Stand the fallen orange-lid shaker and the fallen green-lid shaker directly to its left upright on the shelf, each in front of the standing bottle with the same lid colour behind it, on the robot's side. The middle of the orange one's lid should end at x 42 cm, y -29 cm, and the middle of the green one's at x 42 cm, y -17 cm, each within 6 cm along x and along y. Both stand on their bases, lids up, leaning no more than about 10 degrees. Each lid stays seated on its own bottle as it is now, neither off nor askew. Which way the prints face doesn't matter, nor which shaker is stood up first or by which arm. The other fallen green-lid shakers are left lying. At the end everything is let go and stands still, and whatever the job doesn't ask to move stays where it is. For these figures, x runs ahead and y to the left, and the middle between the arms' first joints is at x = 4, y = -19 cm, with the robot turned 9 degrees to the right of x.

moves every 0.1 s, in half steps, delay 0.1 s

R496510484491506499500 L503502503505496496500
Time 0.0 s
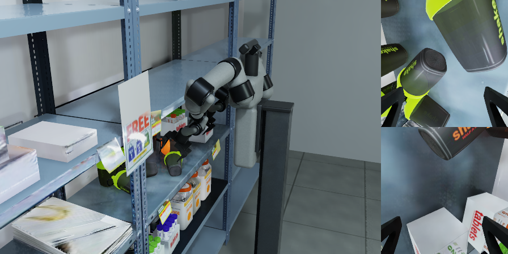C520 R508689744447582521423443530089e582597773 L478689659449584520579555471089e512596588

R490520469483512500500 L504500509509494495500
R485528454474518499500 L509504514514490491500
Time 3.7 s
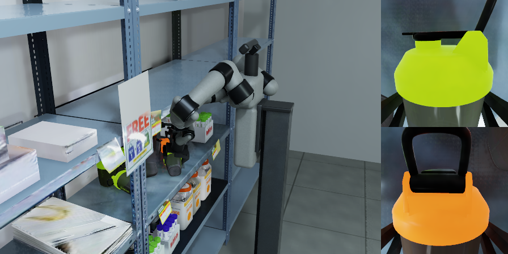C520 R474708725468592477466512593077e557640768 L481708677477593530597519517076e499615598

R505504502501500497479 L502504499499500498481
R505504502 L502504499499500498481
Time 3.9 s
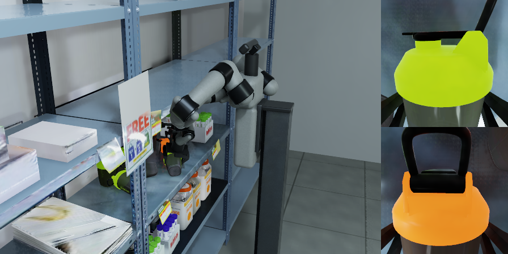C520 R474708725469592477466512593077e557640768 L481708677477593530597519517075e499615598

R505504502 L502504499
R504502499
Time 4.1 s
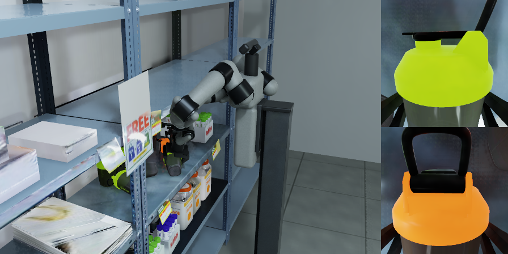C520 R474708725469592477466512593077e557640768 L481708677477593529597519517075e499615598

R504502499
hold
hold
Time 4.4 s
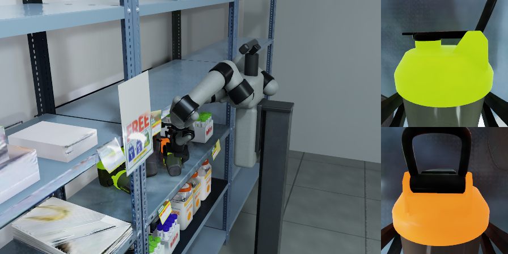C520 R474708725469592477466512593077e557640768 L481708677477593529597519517075e499615598

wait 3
R503480501499502509490 L501482502509498501490
R503460503498504516490 L500460504517498504490
R503454501495506532490 L497454510529498508490
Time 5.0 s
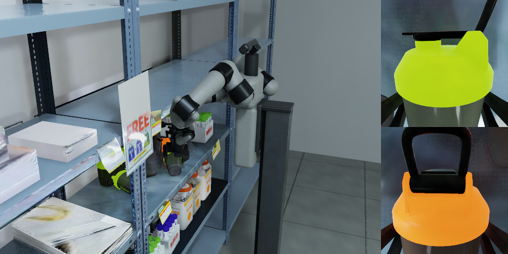C520 R475707725467592478466511594077e559640769 L481707678477592533597518518075e500614597

R500456504495510543490 L490460512538496511490
R507468506494512545490 L493470509540494510490
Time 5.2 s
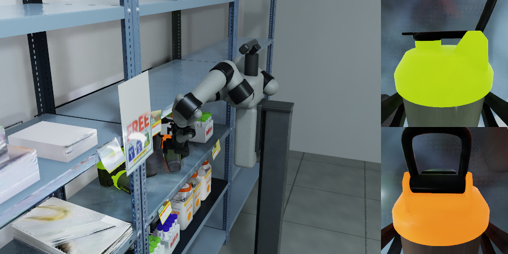C520 R475702724456587476467509594077e564638771 L479701681472586544596520522075e503611594

R507472508493512543490 L500478506539494507490
R506474504495510543490 L501480508540496508490
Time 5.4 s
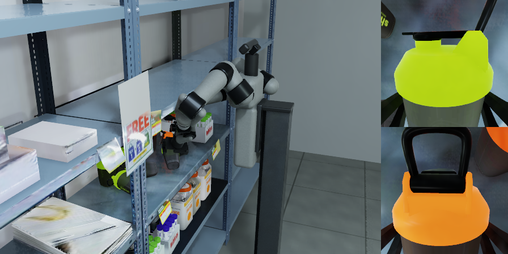C520 R476699725442578477470506595077e572638773 L478698682468577555594520527075e506610590

R504474500496510545490 L499482509540496510490
R503476497494512545490 L500488506540496508490
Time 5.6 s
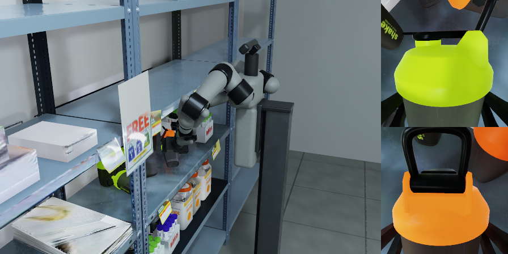C520 R476697725430568478472503596077e579638774 L478695684465566566593519531075e508610588

R506482493493512543490 L497494503540496508490
R512490487490510542490 L493494505540494510490
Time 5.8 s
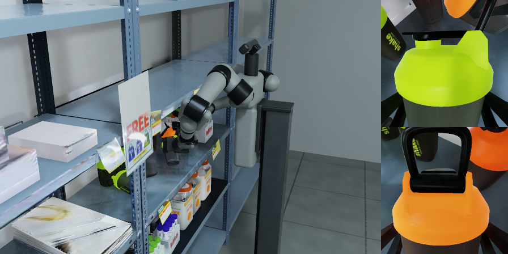C520 R476694726419556481476500597077e585643772 L478693685463555575593516534075e509612587

R511490483490508542490 L494498507540494508490
R502486489494510545490 L491496510540496510490
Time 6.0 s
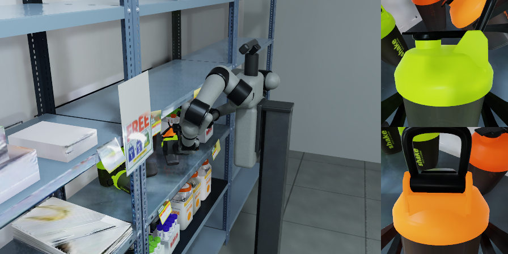C520 R478694724412543481479500598077e591648770 L477693685459543581591514539075e510616586

R501490491494512545490 L494500513542496510490e517582494
R504498483491510544490 L497510510541494508490
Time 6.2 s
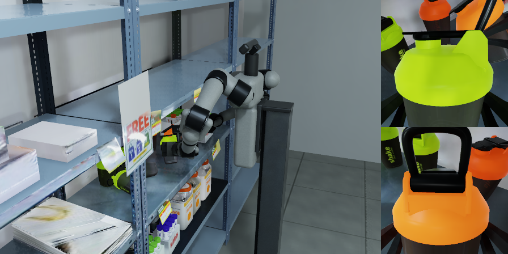C520 R478693723405529484483498599077e595653766 L475692687456528585590513542075e510623586

R501498485491510544490 L505520507541496506490
R496496484492510546490e532586404 L501520508541496508490
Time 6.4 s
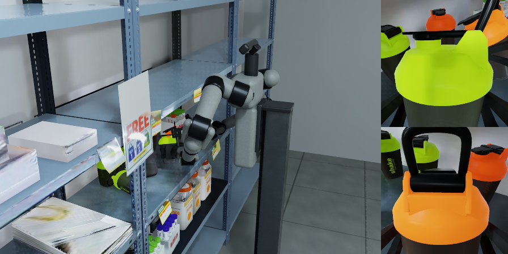C520 R479694722402514488487498599077e598659760 L474693687454514587589509545075e512632586

R495496482492510546490e528588389 L494514511543496511490
R501502480491508538490 L497514514538498509490e542598520
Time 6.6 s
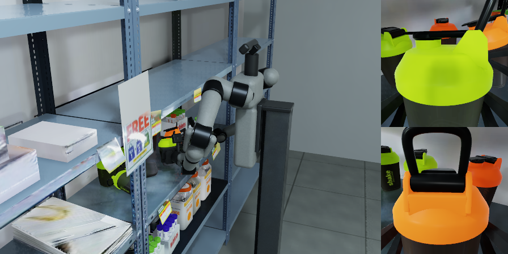C520 R478694722400498491491497600077e600667752 L473694688452500587587505548075e514641588

R502504482492506531490 L502518512530498506490e550590517
R496500495499504520490e504536432 L511518506517500500490
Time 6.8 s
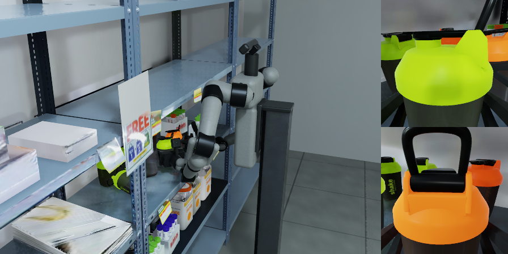C520 R479696719401487494494500600077e601673742 L471695688450487586586503551075e517650591

R494504500501502508490e513528439 L515522505
R499506498 L507510502
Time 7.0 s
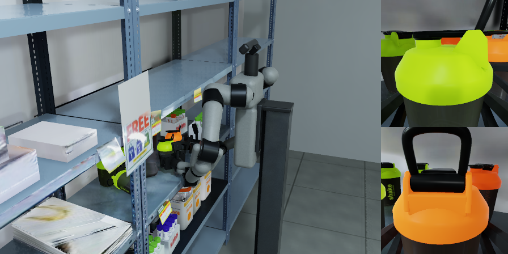C520 R478696719402481496496500600077e601676737 L472698689450484585586500551075e520655592

R501504497 L503508501e526520496
Re510508475 L503506501e525518493
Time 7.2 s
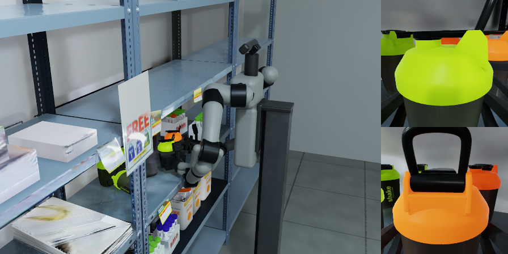C520 R478696719402480497496501600077e602678733 L472698689450483585586500551075e521656592

Re510508475 L509508501
R503504501 L511504502
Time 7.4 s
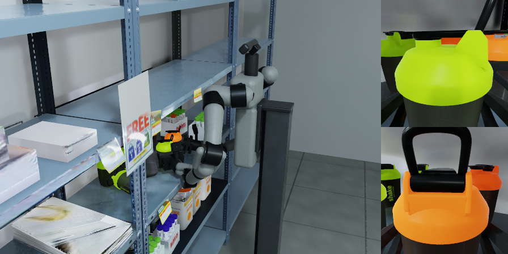C520 R478696719402480496496500600077e602678732 L470698689450482585586501551075e523657592

L510504503
L510504503
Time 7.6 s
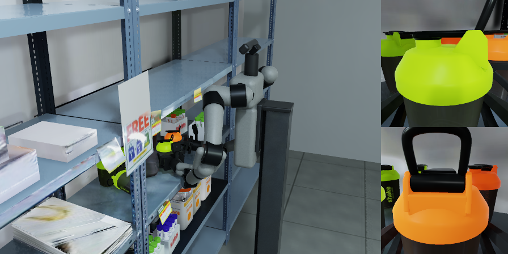C520 R478696719402479497497501600077e603679730 L471698689450482585586501551075e523657592

L509504501
L507504502
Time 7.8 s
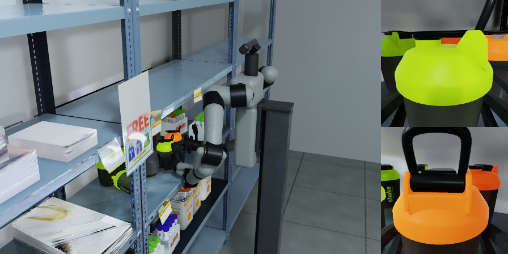C520 R478696719402479496496501600077e603679730 L471698689450482585586500551075e523657592

L505504502
hold
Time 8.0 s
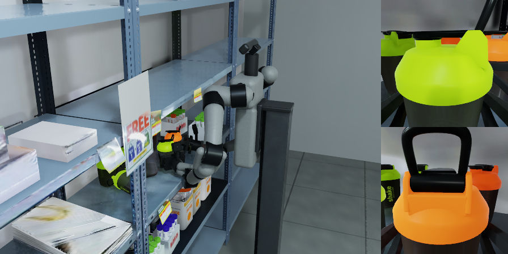C520 R478696719402479496496500600077e603679730 L472698689450482585586500551075e523657592

hold
hold
R502502499500500500514 L501502497500500500515
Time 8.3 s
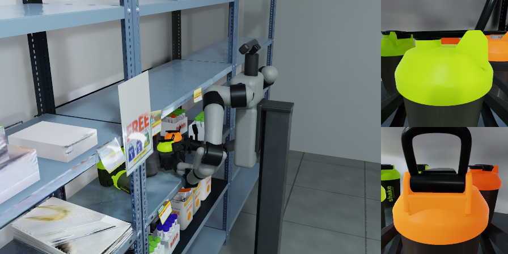C520 R478696719402479496496500600077e603679730 L472698689450482585586500551075e523658592

R504502500500500500513 L503502497500500500515
R509500501500500500512e517504472 L505500492500500500513
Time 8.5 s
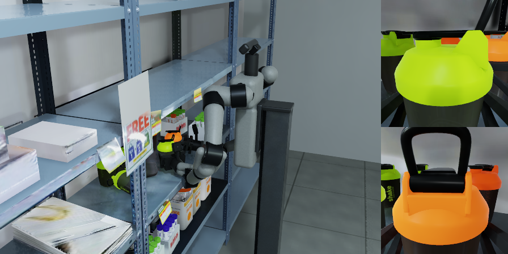C520 R478697719402480496496500600082e604679730 L472698689450482585586500550081e523658592

R511494500e519506467 L502496489e521504488
R533488498 L511494466e527496475
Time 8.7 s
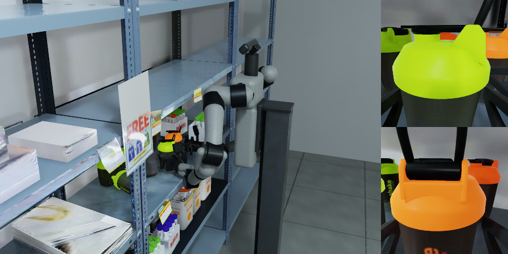C520 R480699719402482495495499600088e605679728 L474699689451484586587500550088e525658591

R555486498 L524494446
R576480503 L534488427
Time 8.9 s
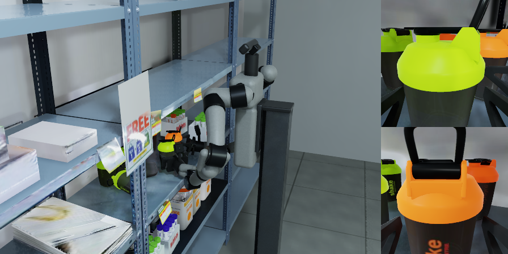C520 R483698719402482496496500600088e609678727 L476699686451483586587499549088e527657589

R585472504 L535474422
R553474503 L516476451e509466469
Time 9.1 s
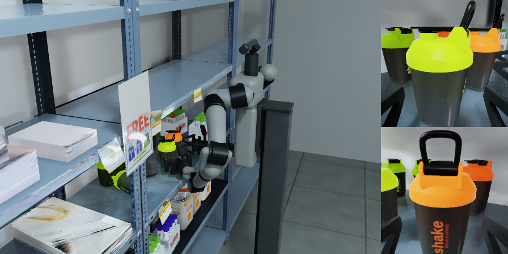C520 R491697719402482495495499600088e615675728 L480698679451484586587500549088e528653585

R519488499 L503490480e511490485
R499488503 L495494498
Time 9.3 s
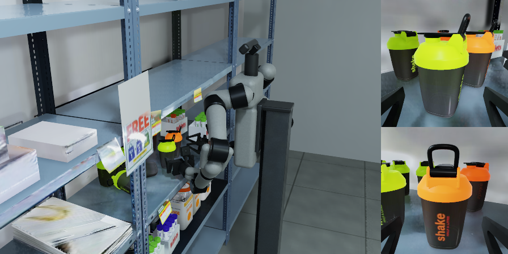C520 R496696719402483494494499600088e619672730 L482697674451484586587500549088e529650582

R497486503 L491490499
R497486503 L489490498
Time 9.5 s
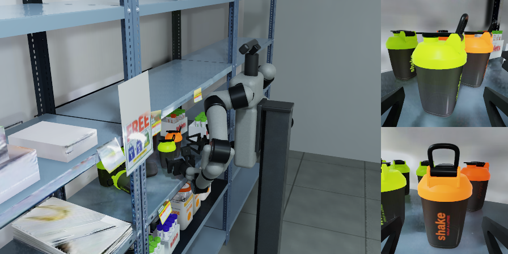C520 R496696719402483494494499600088e619672729 L483697674451484586587499549088e530650582

R497488503 L489490498
R497488503 L491492499
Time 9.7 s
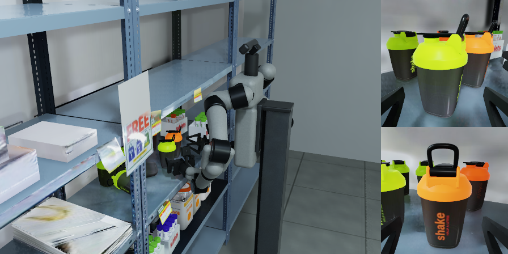C520 R496696719402483494494499600088e619672730 L483697674451484586587500550088e530650582

R497492503 L493496498
R498494501 L496496500
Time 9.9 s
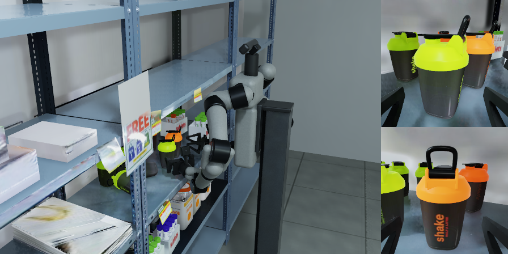C520 R496696719402482495495499600088e619672730 L482697674451483586587500550088e530650582

R500496500
hold
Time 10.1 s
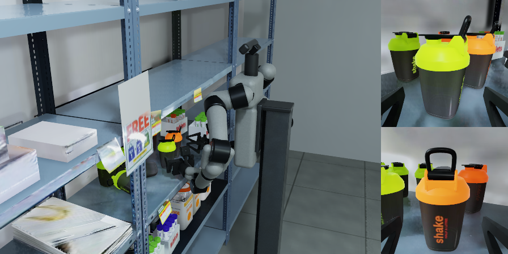C520 R496695719402481495495499600088e619672730 L482697674451483585587500550088e530650582

hold
hold
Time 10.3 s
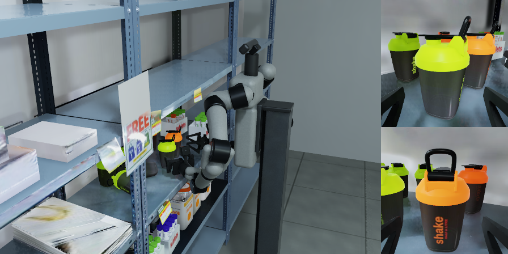C520 R496695719402481495495499600088e619672730 L482697674451483585587500550088e530650582

hold
hold
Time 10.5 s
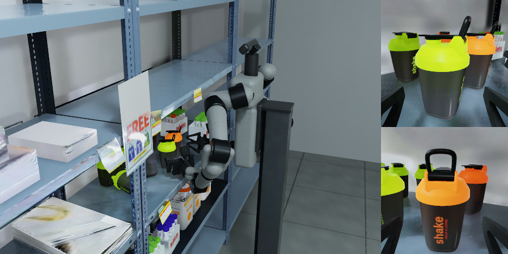C520 R496695719402481495495499600088e619672730 L482697674451483585587500550088e530650582

hold
hold
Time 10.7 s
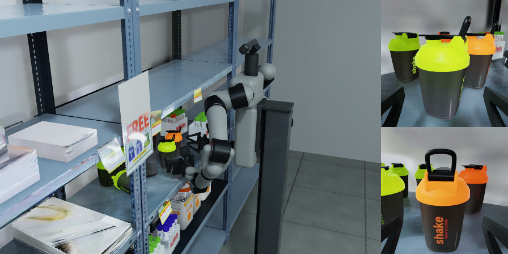C520 R496695719402481495495499600088e619672730 L482697674451483585587500550088e530650582

hold
hold
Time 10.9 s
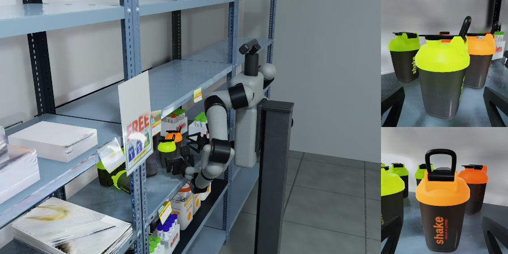C520 R496695719402481495495499600088e619672730 L482697674451483585587500550088e530650582

hold
hold
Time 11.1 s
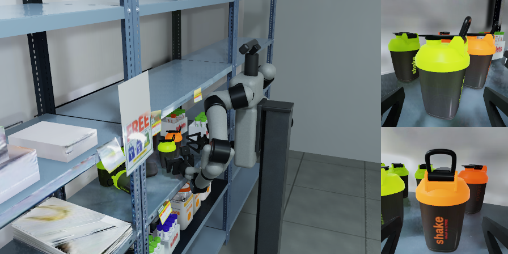C520 R496695719402481495495499600088e619672730 L482697674451483585587500550088e530650582

hold
hold
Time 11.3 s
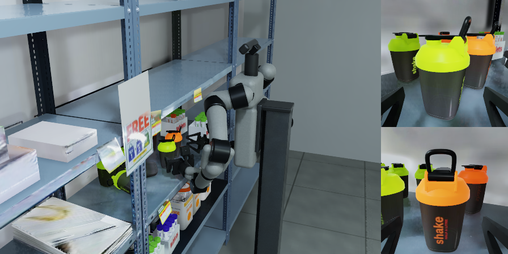C520 R496695719402481495495499600088e619672730 L482697674451483585587500550088e530650582

done
